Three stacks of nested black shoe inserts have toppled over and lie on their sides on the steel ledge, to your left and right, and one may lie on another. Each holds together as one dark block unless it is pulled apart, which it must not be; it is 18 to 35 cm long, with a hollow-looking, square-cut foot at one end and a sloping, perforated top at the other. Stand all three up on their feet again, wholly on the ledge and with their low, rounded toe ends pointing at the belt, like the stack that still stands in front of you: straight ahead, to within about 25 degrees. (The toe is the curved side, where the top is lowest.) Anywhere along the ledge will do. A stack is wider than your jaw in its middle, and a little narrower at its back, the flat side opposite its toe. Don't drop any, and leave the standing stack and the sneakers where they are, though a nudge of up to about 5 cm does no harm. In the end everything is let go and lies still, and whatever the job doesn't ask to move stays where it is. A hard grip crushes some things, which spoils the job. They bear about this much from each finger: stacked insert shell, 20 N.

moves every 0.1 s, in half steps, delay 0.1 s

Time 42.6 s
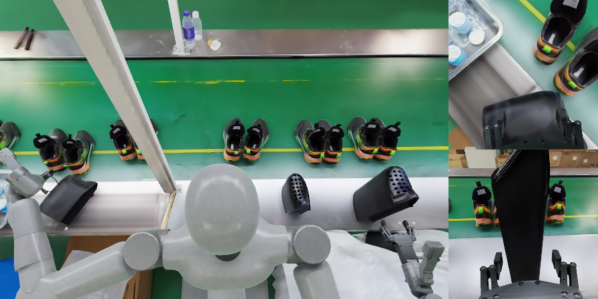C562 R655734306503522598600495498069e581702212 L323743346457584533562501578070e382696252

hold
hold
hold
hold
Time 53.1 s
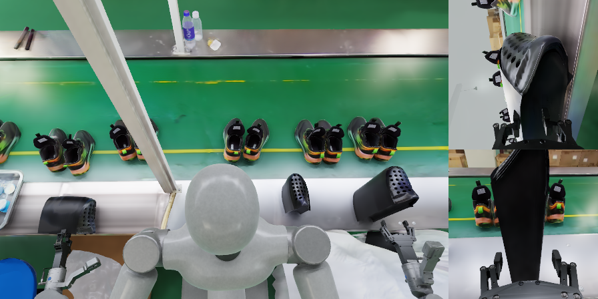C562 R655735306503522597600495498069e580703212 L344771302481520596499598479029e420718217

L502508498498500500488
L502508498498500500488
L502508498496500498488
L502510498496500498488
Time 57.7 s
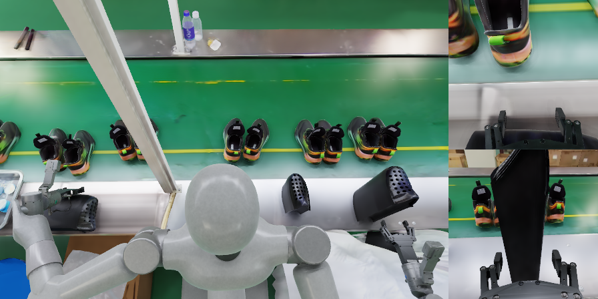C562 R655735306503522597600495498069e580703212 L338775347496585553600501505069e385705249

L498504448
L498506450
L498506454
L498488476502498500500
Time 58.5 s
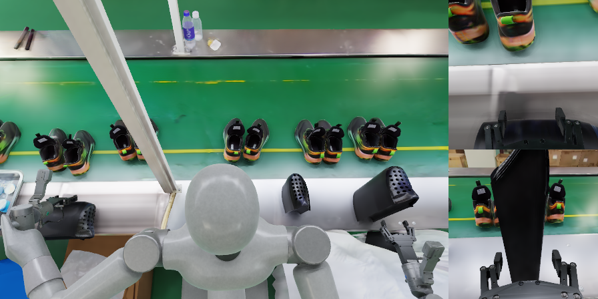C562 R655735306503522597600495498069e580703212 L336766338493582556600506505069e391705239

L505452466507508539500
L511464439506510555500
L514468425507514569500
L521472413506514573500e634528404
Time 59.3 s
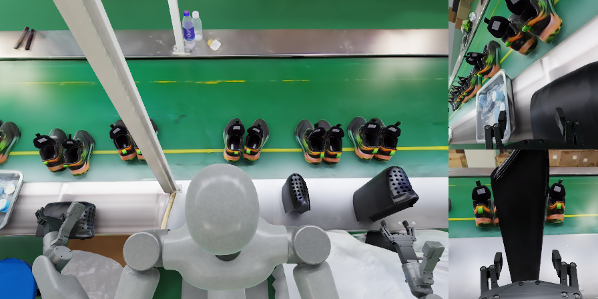C562 R655735306503522597600495498069e580703212 L339747313447543573553584490069e429711211

L504524420498520526500e549514494
Re502500500 L497516464e514502499
L504508450500522522500
L510528427497540532500
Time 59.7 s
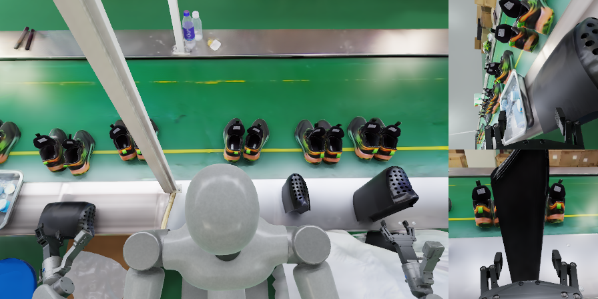C562 R655735306503522597600495498069e580703212 L341749300452531582531594483069e439712209

L505546416498536526500
L513552461501538518500
L521560490503536510500
L516546505504526504500
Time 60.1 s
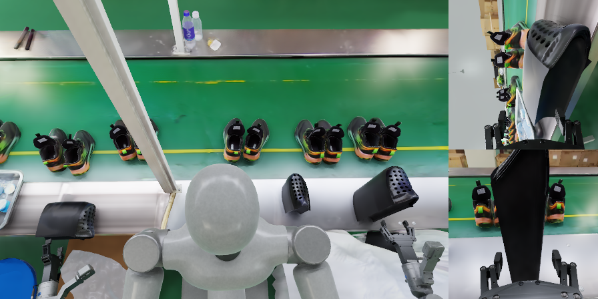C562 R655735306503522597600495498069e580703212 L345759288474526593507597475069e435719212

L508530505504516500500e459496511
L504514504502508500500e470478498
L504514496
L500506496
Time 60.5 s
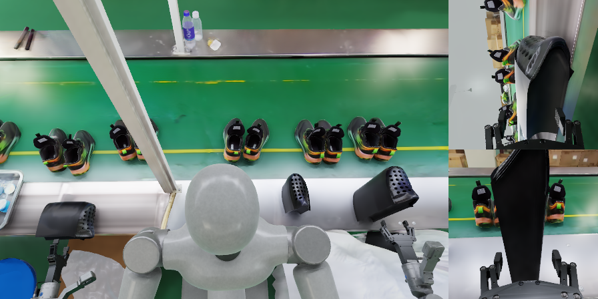C562 R655735306503522597600495498069e580703212 L347764290484523596503597477069e429722216

L500504496
L500504498
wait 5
L502510506500500506500
L501522514499498510500
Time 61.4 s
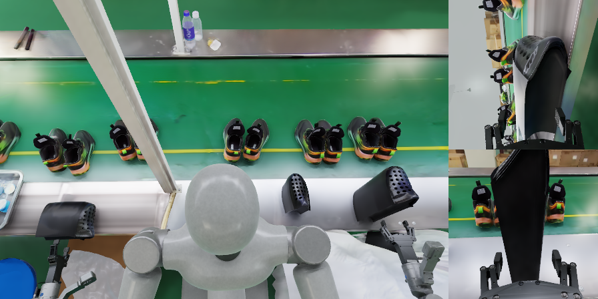C562 R655735306503522597600495498069e580703212 L347765289483524596503597476069e429722216

L503524516504498506500e492492499
L501524514e480482498
L501526512502502498500
L501516518504500500500
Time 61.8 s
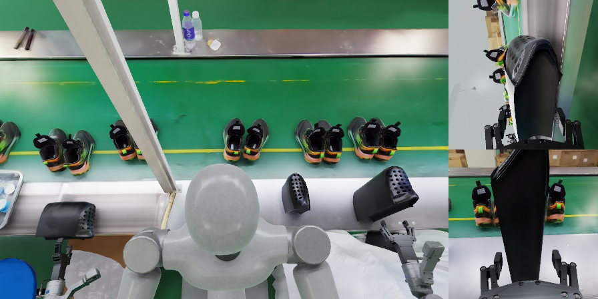C562 R655735306503522597600495498069e580703212 L347770292481522596499597478069e427721216

L498508522506500500500e482492503
L498504522506500500500e478484502
L501508514
L501510508502502498500
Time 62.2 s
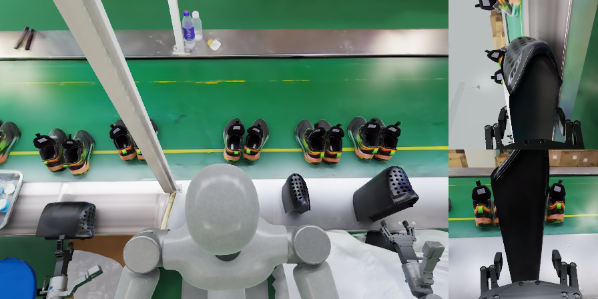C562 R655735306503522597600495498069e580703212 L347772295481519596499598481069e424721217

L500508506
L499508508504500500500
L499504510e486494505
L499502514506500500500e484492505
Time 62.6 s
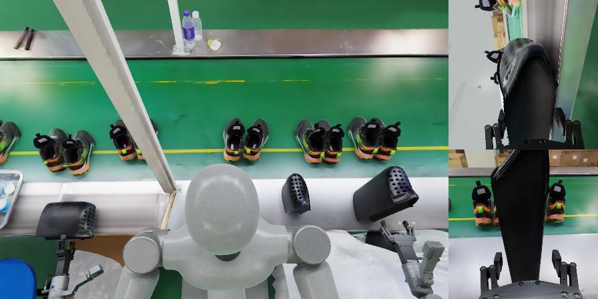C562 R655735306503522597600495498069e580703212 L347774296481517597499599483069e423722218

L501502514
L499500514504500500500
L499496518
L498494520
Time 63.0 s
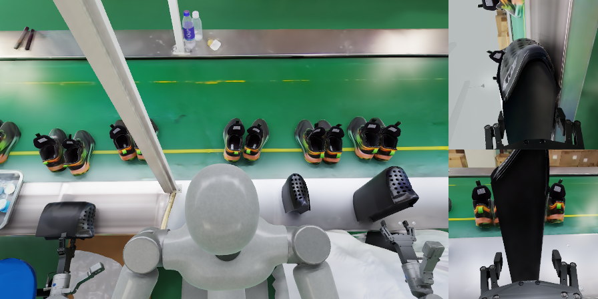C562 R655735306503522597600495498069e580703212 L346774298481514597499599486069e421721218

L499492516
L499492512e490490499
L499494508e490490499
L502496506
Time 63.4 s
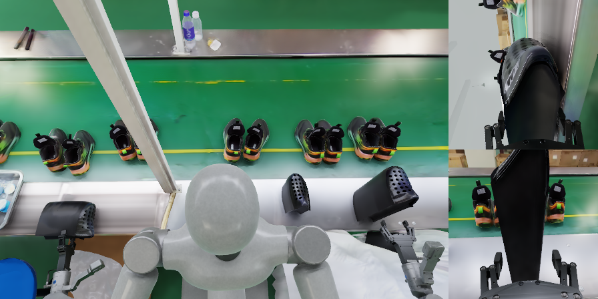C562 R655735306503522597600495498069e580703212 L346773300481514597499599486069e421721218

L500496504
L500496504
L500496504
L500496504
L500496502
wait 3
L500498502502500500494
L500498502500500500494
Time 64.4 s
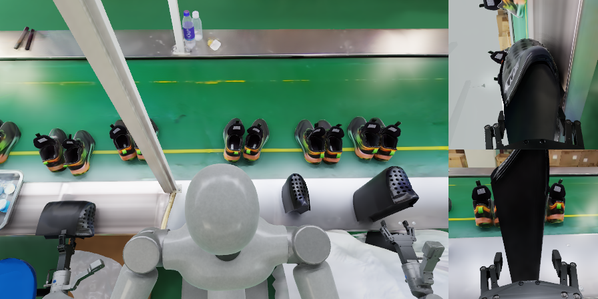C562 R655735306503522597600495498069e580703212 L346773301481513597499599486069e420720218

L500502500500500500488
L500502498500500500488
L500502498500500500488
L500502500500500500494
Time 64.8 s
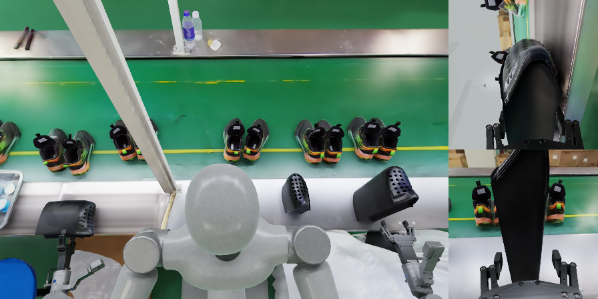C562 R655735306503522597600495498069e580703212 L346772301481513597498599487066e420720218

L500502500500500500494
L500490500501500492494
L500480502501498484504
L499464510504494470500
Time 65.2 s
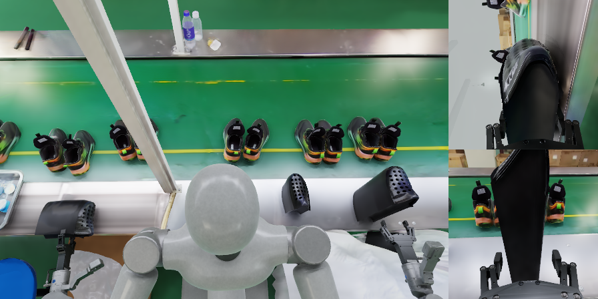C562 R655735306503522597600495498069e580703212 L346771301481513597503599487066e420719218

L499454516507492458500
L498452522510492451500e475436488
L498452528510492447500e462424493
L503464532508498446500
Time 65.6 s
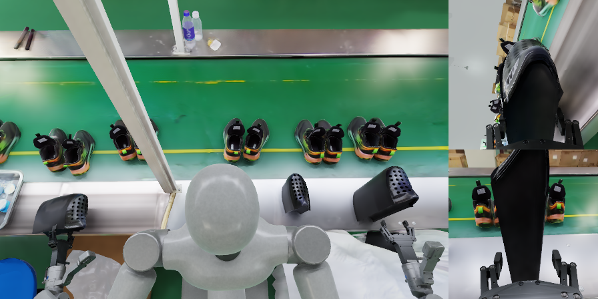C562 R655735306503522597600495498069e580703212 L344762305478513597536593495066e417710216

L502468530510498447500
L503474532510500445500e456446519
L503480532508502444500e460458523
L502480528510504447500
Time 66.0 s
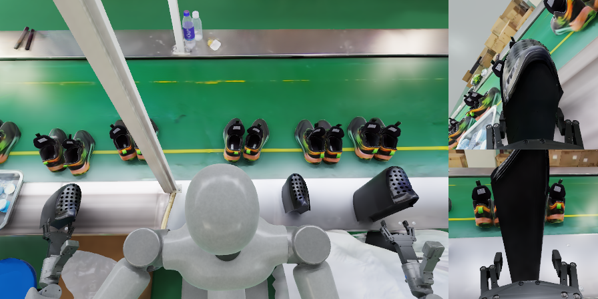C562 R655735306503522597600495498069e580703212 L344756311481514597570571504066e408697219

L502486524512506447500
L501498512508508444500e474500522
L498500504510508445500e489524511
L496500504512508449500
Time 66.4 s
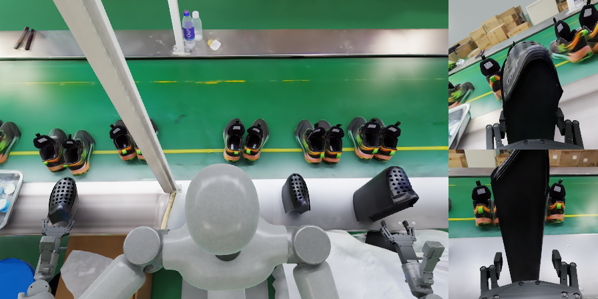C562 R655735306503522597600495498069e580703212 L344754315490512599594535505066e401694224

L496506504510508451500
L496508504507506462500e508554503
L496506502504504474500e514554497
L494498500505500488500
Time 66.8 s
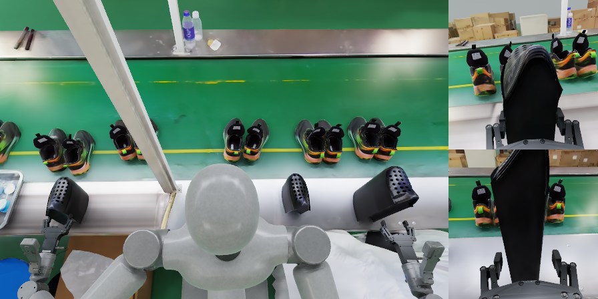C562 R655735306503522597600495498069e580703212 L343755316499509600600503501066e400701226

L496494500
L498496498
hold
hold
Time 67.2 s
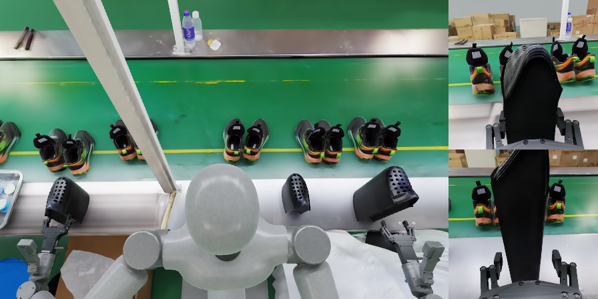C562 R655735306503522597600495498069e580703212 L343755315499507600600500501066e401705226

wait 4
L500508500
L500518500
L502516500500502500514
L502510502e504512502
L502504504
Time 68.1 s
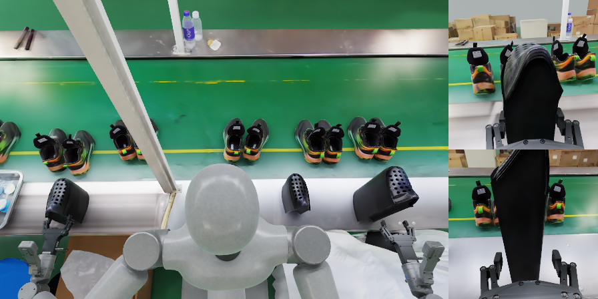C562 R655735306503522597600495498069e580703212 L343757315499507600600501501068e401707226

hold
L502504498
L502504498
L502504480
L503504464
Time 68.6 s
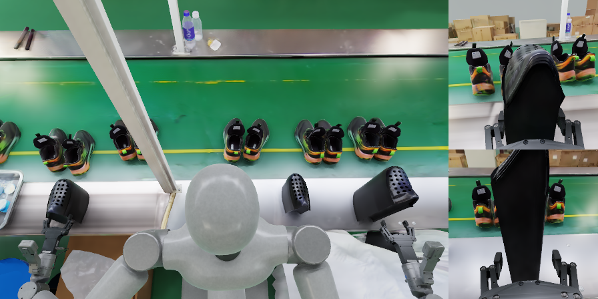C562 R655735306503522597600495498069e580703212 L343757315500506600600501500069e402708226

L494502443
L489500433
L483502440e517520493
L477500456e510524501
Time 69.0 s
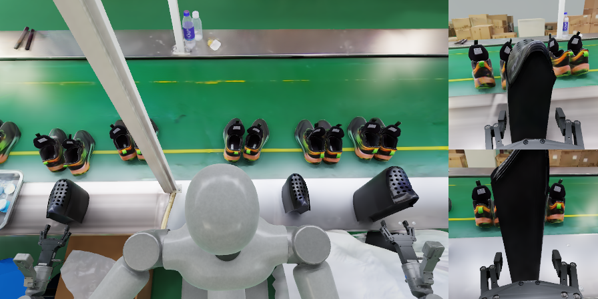C562 R655735306503522597600495498069e580703212 L342757304501507600600501499069e404709224

L484496479
L492498495
hold
hold
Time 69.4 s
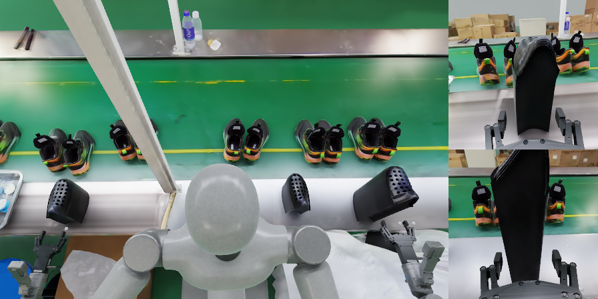C562 R655735306503522597600495498069e580703212 L340757300500507600600501500069e405711225

hold
hold
hold
hold
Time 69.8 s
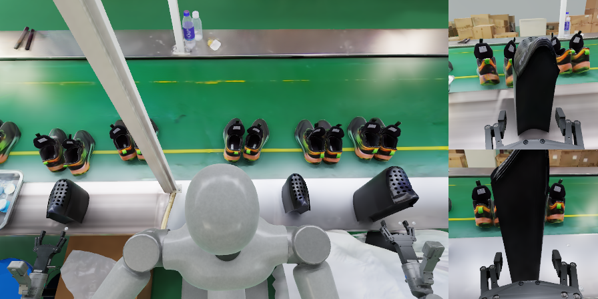C562 R655735306503522597600495498069e580703212 L340757300500507600600501500069e405711225

hold
hold
hold
hold
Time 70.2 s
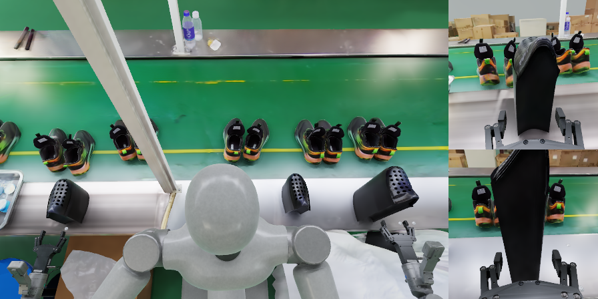C562 R655735306503522597600495498069e580703212 L340757300500507600600501500069e405711225

hold
hold
hold
hold
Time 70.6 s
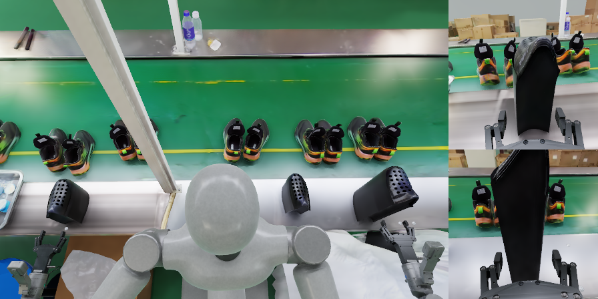C562 R655735306503522597600495498069e580703212 L340757300500507600600501500069e405711225

done
